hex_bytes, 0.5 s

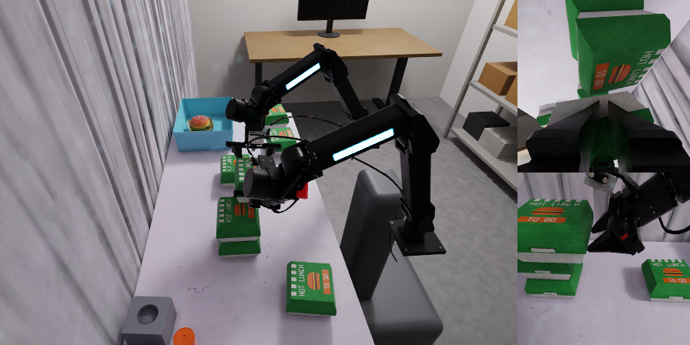R -18 595 768, -1 61 -79, 99 10 7, 60. L -8 591 624, -37 74 56, -93 -31 -21, 10. Camera 794, 0 62 78, 100 0 0

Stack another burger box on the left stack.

77E60398282C7EF816495976A3A7B08277E081BE18
